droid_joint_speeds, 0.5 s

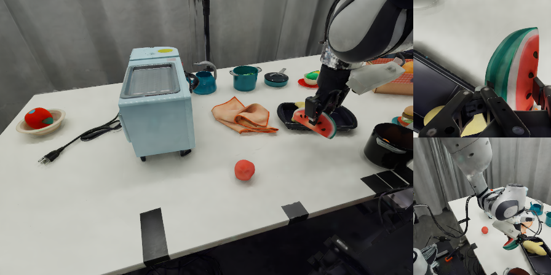R joints -23 13 10 -142 -8 157 -9, 469 -99 92, 2 -2 -100, -7 100 -2, 46. Camera 150 376 442, 72 -29 -63, -40 -91 -4

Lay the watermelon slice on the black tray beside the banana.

[-0.14, 0.13, -0.06, 0.28, 0.03, -0.15, -0.20, 0.93]
